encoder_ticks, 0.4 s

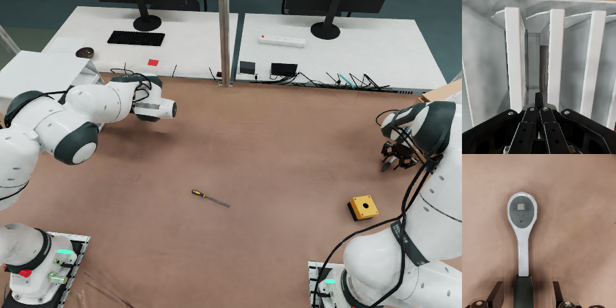R joints -16 32 -11 -117 9 147 10, 517 -795 20, -4 -1 -100, -69 -72 4, 50. L joints -43 53 22 -90 59 92 -48, 634 515 168, 13 99 -8, 0 -8 -100, 0. Camera -112 -145 989, 53 6 -84, 10 -100 0
1870,2410,1921,712,2151,3726,2166,50,1560,2653,2299,1024,2718,3098,1501,0

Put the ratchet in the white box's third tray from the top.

1849,2414,1940,714,2175,3743,2135,50,1559,2649,2301,1026,2703,3088,1518,0
